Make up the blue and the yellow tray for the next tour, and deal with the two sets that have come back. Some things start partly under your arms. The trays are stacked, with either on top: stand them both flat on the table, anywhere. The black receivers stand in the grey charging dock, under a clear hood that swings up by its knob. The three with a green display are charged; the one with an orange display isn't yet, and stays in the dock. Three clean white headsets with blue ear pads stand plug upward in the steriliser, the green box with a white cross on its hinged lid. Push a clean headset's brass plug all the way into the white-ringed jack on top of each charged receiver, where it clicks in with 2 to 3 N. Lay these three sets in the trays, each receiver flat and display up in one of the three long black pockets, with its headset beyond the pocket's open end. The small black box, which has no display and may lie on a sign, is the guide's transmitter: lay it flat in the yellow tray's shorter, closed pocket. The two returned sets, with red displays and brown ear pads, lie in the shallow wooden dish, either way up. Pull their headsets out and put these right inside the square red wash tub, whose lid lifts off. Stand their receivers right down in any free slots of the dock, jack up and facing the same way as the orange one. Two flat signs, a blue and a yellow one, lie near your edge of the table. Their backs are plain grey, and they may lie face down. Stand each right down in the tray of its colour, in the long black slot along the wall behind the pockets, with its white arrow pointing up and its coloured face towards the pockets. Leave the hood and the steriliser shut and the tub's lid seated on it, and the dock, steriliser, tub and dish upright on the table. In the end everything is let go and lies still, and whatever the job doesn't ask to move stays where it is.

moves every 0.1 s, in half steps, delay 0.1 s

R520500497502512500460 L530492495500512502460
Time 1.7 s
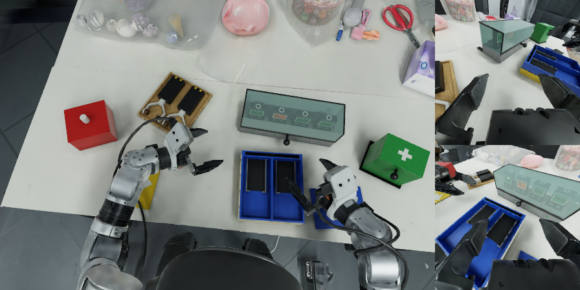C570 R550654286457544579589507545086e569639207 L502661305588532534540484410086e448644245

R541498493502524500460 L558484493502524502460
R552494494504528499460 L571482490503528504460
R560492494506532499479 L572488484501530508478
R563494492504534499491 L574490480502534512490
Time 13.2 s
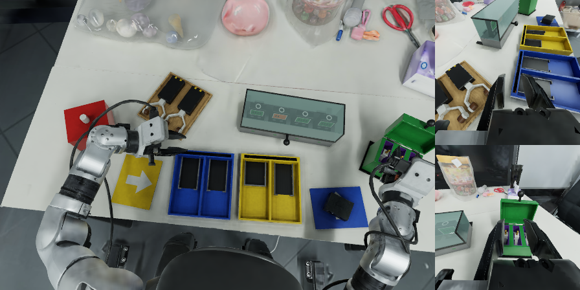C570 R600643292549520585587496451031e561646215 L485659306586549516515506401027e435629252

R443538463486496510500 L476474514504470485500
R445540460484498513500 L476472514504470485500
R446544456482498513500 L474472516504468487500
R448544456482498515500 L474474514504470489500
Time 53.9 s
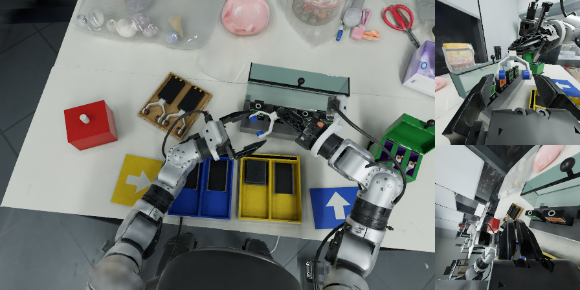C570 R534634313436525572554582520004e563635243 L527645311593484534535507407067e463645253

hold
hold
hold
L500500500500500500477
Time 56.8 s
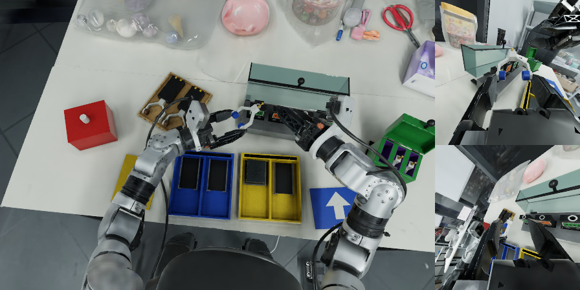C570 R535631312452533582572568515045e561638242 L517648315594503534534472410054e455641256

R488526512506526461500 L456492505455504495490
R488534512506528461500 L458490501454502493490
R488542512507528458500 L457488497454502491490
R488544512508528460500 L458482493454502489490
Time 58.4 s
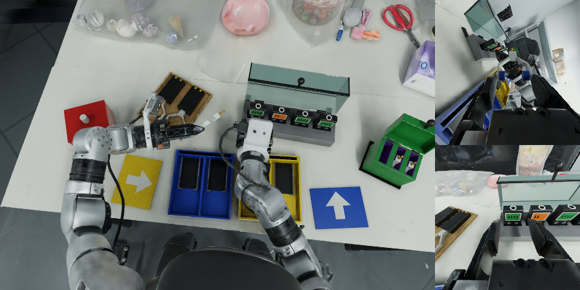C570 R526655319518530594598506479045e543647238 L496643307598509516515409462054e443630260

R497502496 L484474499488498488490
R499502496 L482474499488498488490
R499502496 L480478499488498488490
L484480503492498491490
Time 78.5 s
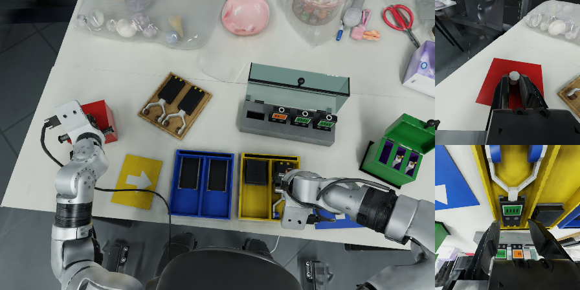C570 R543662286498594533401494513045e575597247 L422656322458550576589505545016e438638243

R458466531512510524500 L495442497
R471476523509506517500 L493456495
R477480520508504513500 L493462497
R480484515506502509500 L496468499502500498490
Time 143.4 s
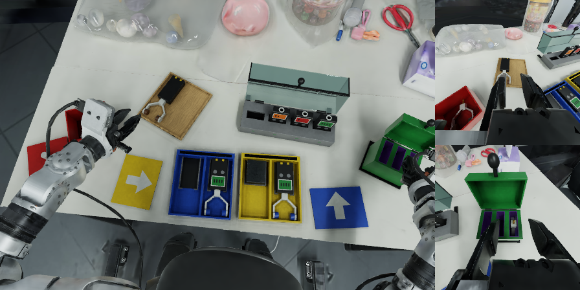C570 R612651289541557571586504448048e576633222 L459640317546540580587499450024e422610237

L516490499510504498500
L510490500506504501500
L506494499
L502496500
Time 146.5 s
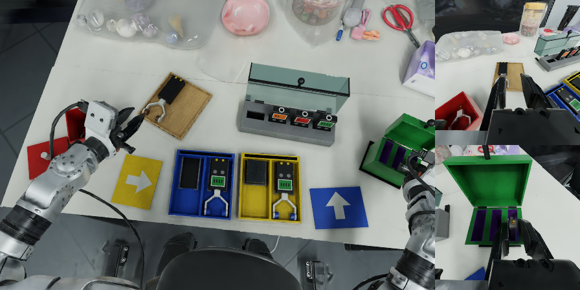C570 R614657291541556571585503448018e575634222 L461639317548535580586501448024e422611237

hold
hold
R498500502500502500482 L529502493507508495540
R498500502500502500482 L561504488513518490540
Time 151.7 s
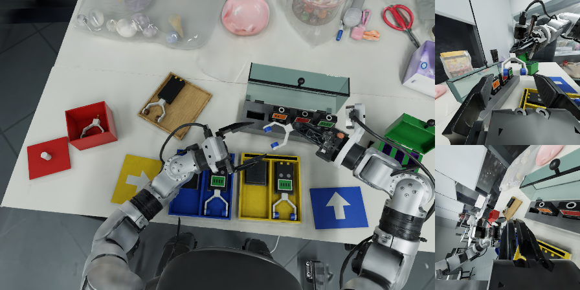C570 R541634305429527565555579527004e572630238 L527642302594483530533516407068e454643252

R496492503
R496492503
R498494502
R498496500
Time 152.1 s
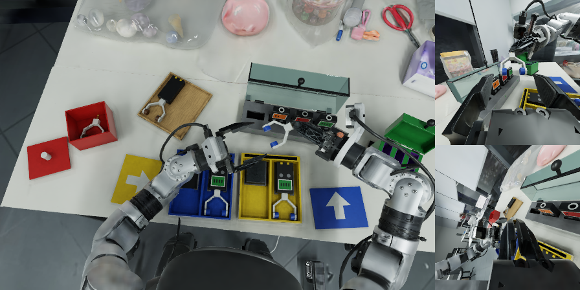C570 R541633305429526565554580527004e572630238 L527642302594483530533516407068e454643252

hold
hold
hold
hold
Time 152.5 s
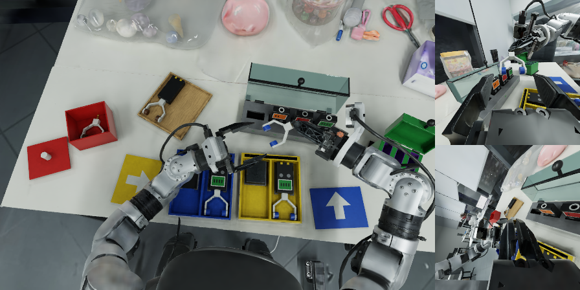C570 R541633305429525565553580527004e572630238 L527642302594483530533516407068e454643252

L511500504
L519500507500496500500
L522504509
L513510506
L511508506500498502500
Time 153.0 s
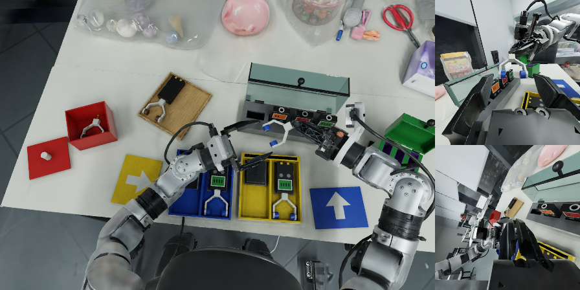C570 R541633305429525565553580528004e572630238 L530641303593481531534516407068e456643253

L511506506
L513504506500496500500
L513504506
L515504506
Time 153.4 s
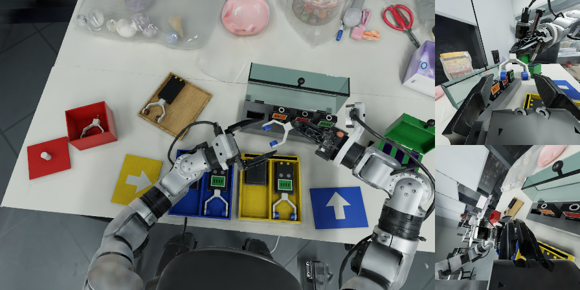C570 R541633305429525565553580528004e572630238 L532642304593481533536516408068e458644254

L509504503
L504506501
L500506500
L500506500
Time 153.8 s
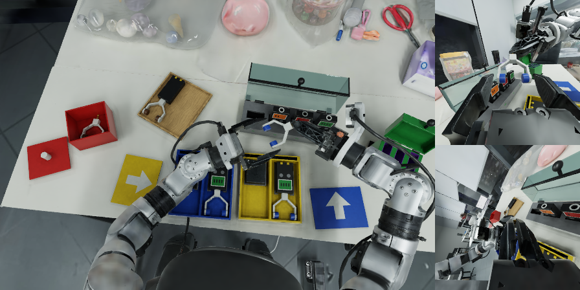C570 R541633305429525565553580528004e572630238 L534642305592481533536516408068e460644254

hold
hold
L500502500500498500477
L500502500500498500477
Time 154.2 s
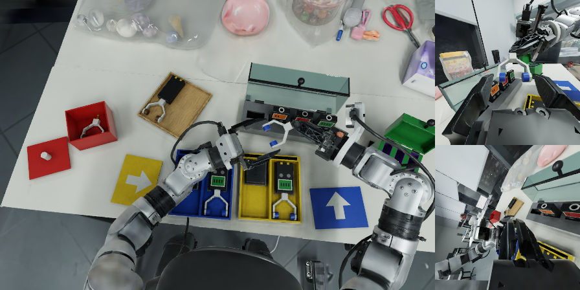C570 R541633305429525565553580527004e572630238 L534642305592482533536516408063e460644254

L500500500500500500488
L500500500500500500492
L500502500500500500492
L500500500500500500492
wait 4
R500500500500500500540
R500500500500500500540
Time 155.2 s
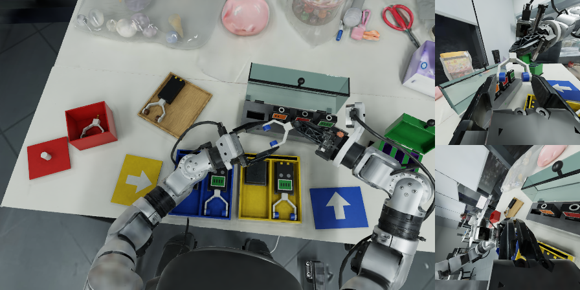C570 R541633305429525565553580527009e572630238 L534642305592482534537516408054e460644254

R500500502500500500532
R500500502500500500512
hold
hold
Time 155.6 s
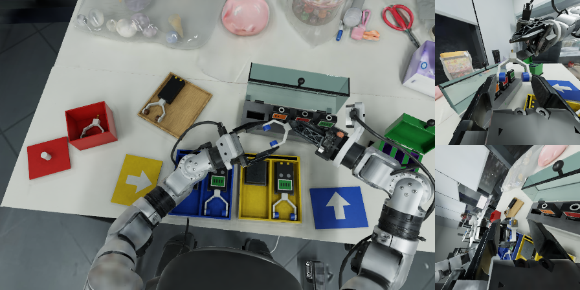C570 R541633305428525565553580528045e572630238 L534642305592482534537516408054e460644254

hold
hold
R521490492500502498500 L494498503486502498490
R542482483501504496500 L489496506469504497490
R550492486504512485500 L483492509457506495490
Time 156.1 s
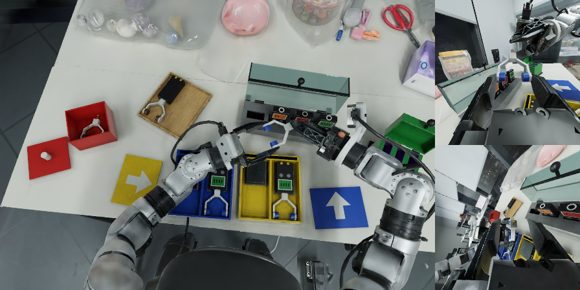C570 R543633305429526566555579527045e573630238 L534642305593483533536513407054e459643255

R544512495508520476500 L484490511454508493490
R535526504511526468500 L484490511454508493490
R534528511513530466500 L484488511455508495490
R530528511513530466500 L484484511455506495490
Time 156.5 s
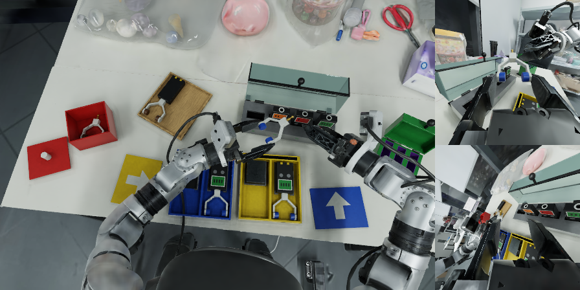C570 R550636304442533574568570522045e574630233 L531642306594491533532488406054e456642255

R532526511514530463500 L484484511454508493490
R534528513514530461500 L484484511454506493490
R534528513512532464500 L482484513456506493490
R532530511512530464500 L482484511456506493490
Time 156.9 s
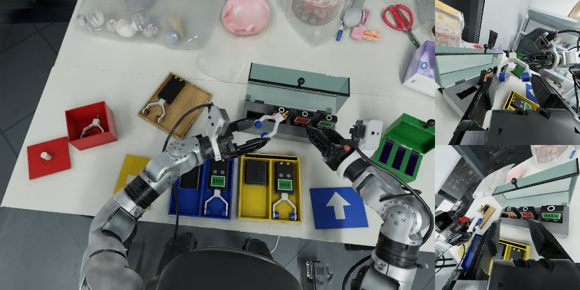C570 R555642306463538585584552513045e572635228 L529641307595498530527462411054e453639258

R532532509510530462500 L482484513454506493490
R534532509512530462500 L480486515454506493490
R532532509512530462500 L478486516454506493490
R532532509512530462500 L478486516454504493490
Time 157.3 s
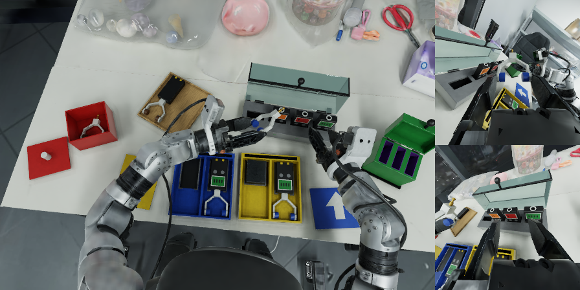C570 R559648308486538592594533500045e569640225 L527639307597503525522440423054e451636260

R532530509510530462500 L478484516455504495490
R521520505506520473500 L484486513469502495490
R519520503506518477500 L484488513473502494490
R520524501505518479500 L484488513475502494490
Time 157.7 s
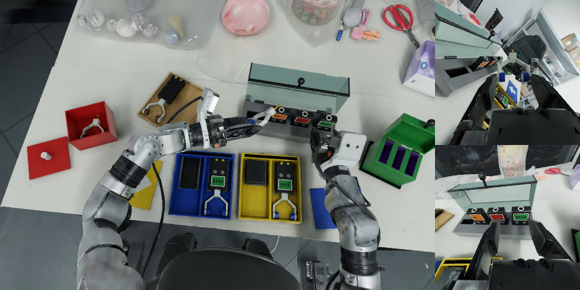C570 R563653310507533594598516488045e565643223 L525639308598507521519424438054e451633263

R520524501504518477500 L484484515475500496490
R514516500503512481500 L486486512481500495490
R508510499502506489500 L486484512477500494490e512494510
R503506495 L482482515468502493490e517490515
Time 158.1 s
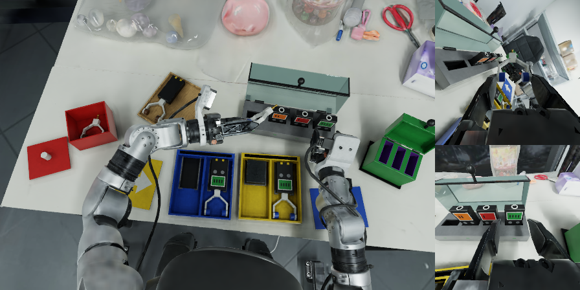C570 R566656311518529594598506480045e563644223 L523638309598509518517416449054e452631265

R501506496 L484480515473502494490
R499506496 L482482513471502495490
R499504496 L484482511466502493490
R499504496 L486482510470502493490
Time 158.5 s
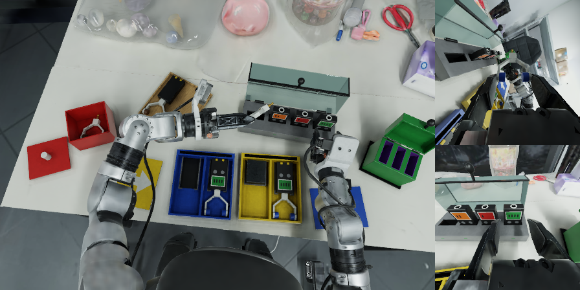C570 R566656311519529594598505479045e563645222 L521637310598511514516408463054e454629267

R500502498 L489484510483500493490
L493486507495498495490e509500503
L495486507e508504501
L495488509
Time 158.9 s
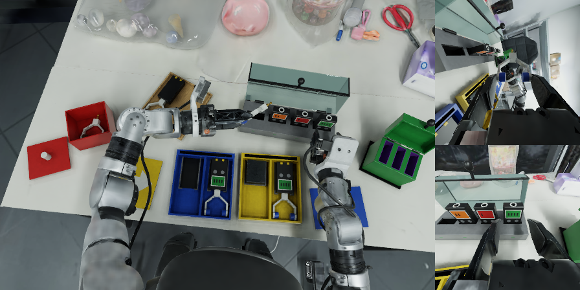C570 R567657310519529594598505479045e563645222 L520636310599510511513405472054e455627269

L493492507
L498494502
L498494502
L500494502
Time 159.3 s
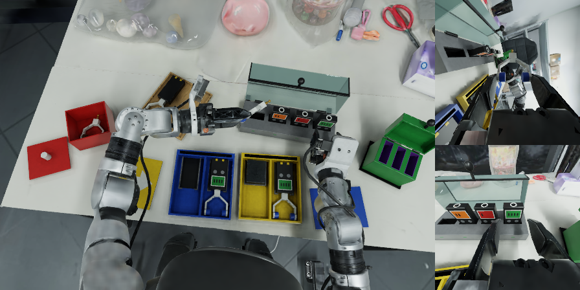C570 R566657310519529594598505479045e563645222 L520636311599510513513405472054e456628269

hold
hold
hold
hold
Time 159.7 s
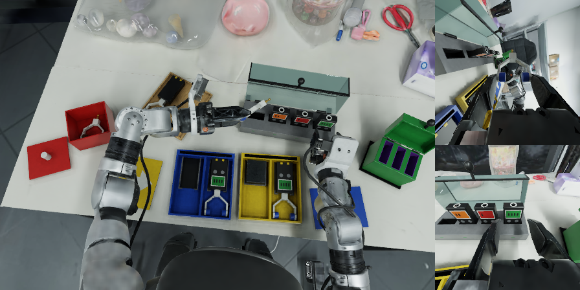C570 R566657310519529594598505479045e562645222 L520635311599509513513405472054e456628269

R502504512
R506508521
R508512525
R505510515
R502508514
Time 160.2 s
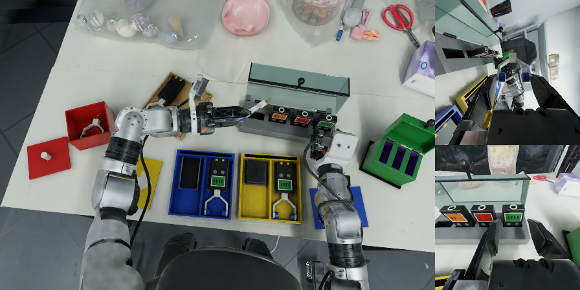C570 R567658313519529594598505479045e562644225 L520635311599509513513405472054e456628269

R503504516
R503504518
R505506517
R503506518
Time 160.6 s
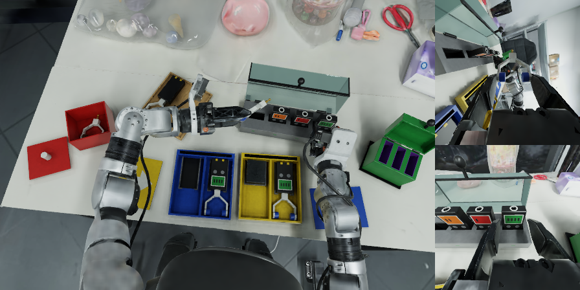C570 R568659315519529594598505479045e562644227 L520635311599509513513405472054e456628269

R502504514
R501502508
R501498504
R499496504
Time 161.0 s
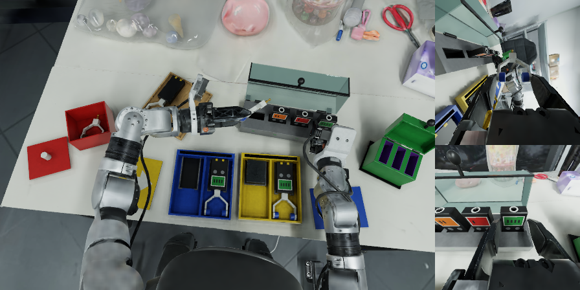C570 R568660317519529594598505478045e561644228 L520635311599509513513405472054e456628269

R499496504
R499496504
hold
hold
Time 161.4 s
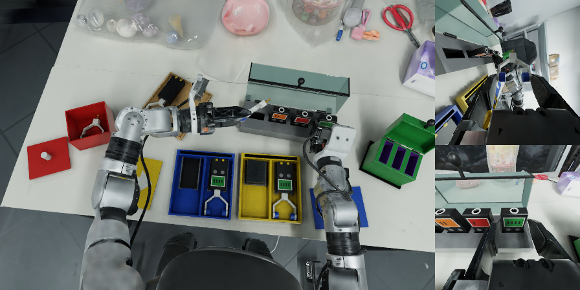C570 R568659317519529594598505479045e561644229 L520635311599509513513405472054e456628269

hold
R500500500498500500484
R500500500498500500484
R500500500498500500490
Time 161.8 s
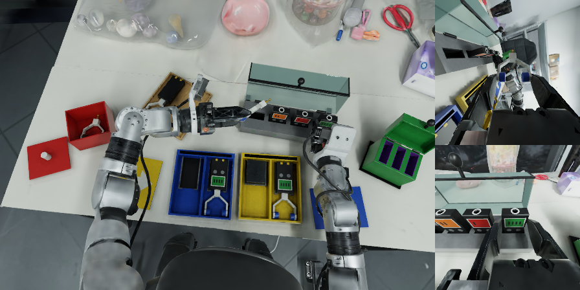C570 R568659318519529594598505479040e561644229 L520635311599509513513405472054e456628269

R502500500500500500490
R502500500500500500490
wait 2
R502470498
R502440498
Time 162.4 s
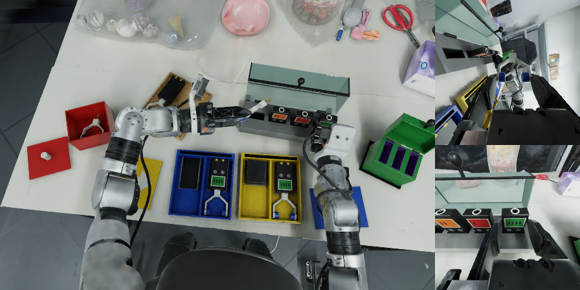C570 R568659318519530594598504479040e562644229 L520635311599509513513405472054e456628269

R500440498
R496440501500498486490
R490438504497496472490
R485434507498494462490
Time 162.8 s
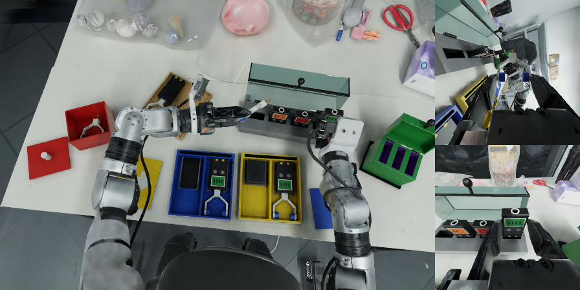C570 R568649317520529594598499480040e565641230 L520635311599509513513405472054e456628269

R481446505497492458490
R482458503497494456490
R485460505500494453490 Le510506500
R483466505503494455490 Le512506500
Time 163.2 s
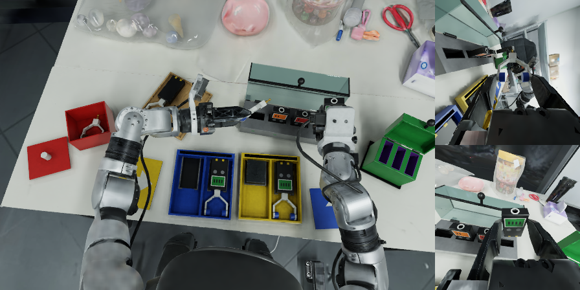C570 R565640318521526594596475485040e568637235 L520635311599509513513405472054e456628269

R485468505503494455490
R483470505505494455490 L494504503
R482470503507492454490
R480474503509492454490
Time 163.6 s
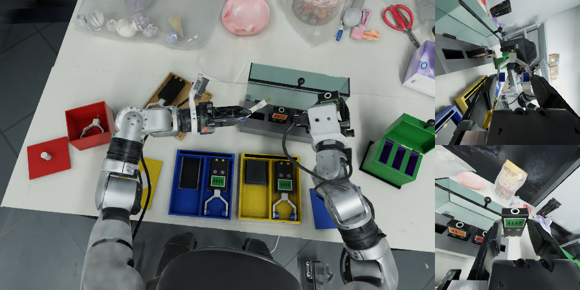C570 R562635319522519596586451490040e570633237 L520635311599509513513405472054e457628269

R478474504511492454490
R476476502511490456490
R476476500513490455490
R471478499513490457490 L488508474492512499490
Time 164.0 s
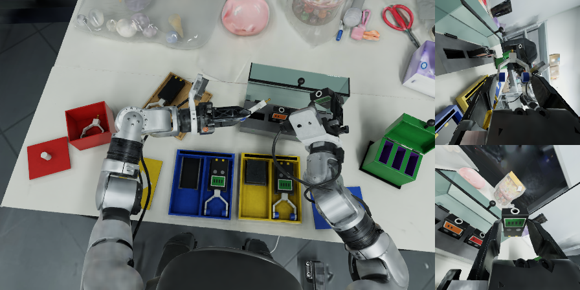C570 R558633319519510598571430493040e572630238 L520635311599510513513405472054e457629269

R469478499516490461490 L475518445484522501490
R480484499514492471490 L475520445484522503490
R477486498515492469490 L495510466490516500490
R471486497517488465490 L514498486495512497490
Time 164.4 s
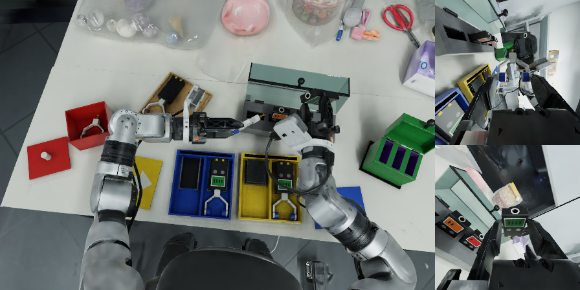C570 R554632319513501599556417494040e573628239 L516638304599511503511403478054e455629268

R463492494520486460490 L512502496498506500490
R460498492521484458490 L508504499
R460508490520484462490
R464512490519486467490
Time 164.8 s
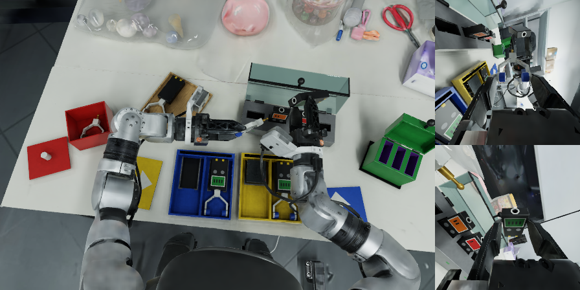C570 R547632317503491600537408491040e574627239 L517638303599510499510403480054e456628269

R470510491518488473490 L502496500
R474508492515490477490 L502496500
R479506495513492482490 L502496500
R483502497512494486490 L502496500
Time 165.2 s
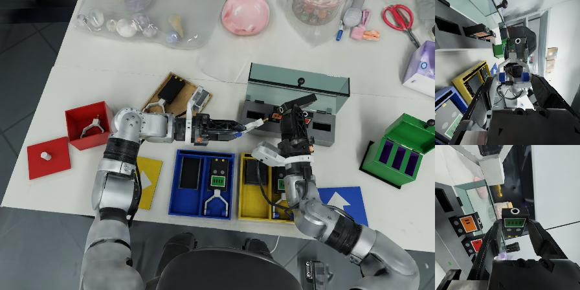C570 R543636316493485599523404487040e573628239 L517639303599510499510403480054e456628269

R488500498510494488490
R488498498511494490490
R488498498511496490490e493512497
R488500498511496490490
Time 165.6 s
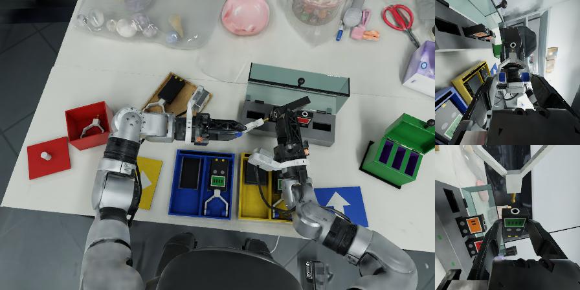C570 R540638315488483598518403485040e573628239 L518638303599510499510403479054e456628269

R492498499509498492490 Le494492503
R498492502507498495490 Le494492503
R498492500506500497490
R500492502
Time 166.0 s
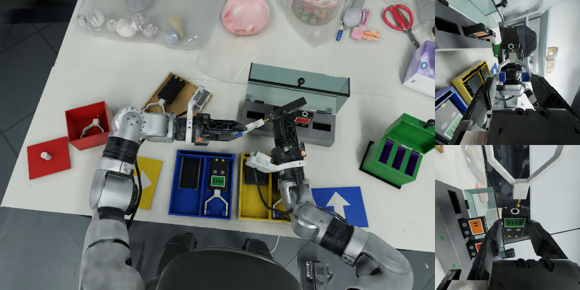C570 R539639314486481597515402483040e572630239 L518638303599511498510403479054e455627269

R502492502
R500492502
R500492502
R500494502
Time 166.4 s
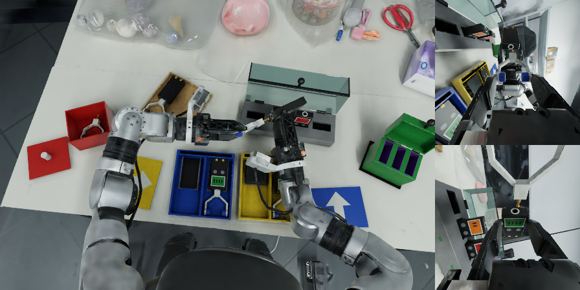C570 R539639314486480597514403482040e572630239 L518638303599510499510403479054e455627269

R502496502
hold
hold
hold
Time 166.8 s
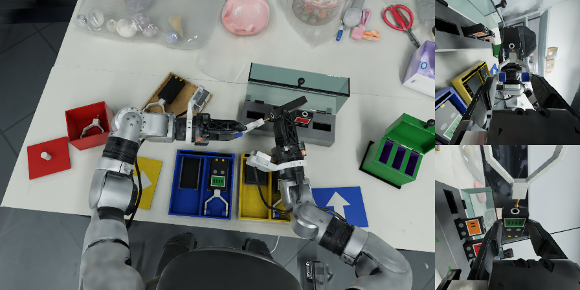C570 R539638315486479597514403481040e572630239 L518638303599510499510403479054e455627269

hold
L501500506502504500490
L500500510504506501490
L502514512501504506490
L504518510499500506490
L510516509
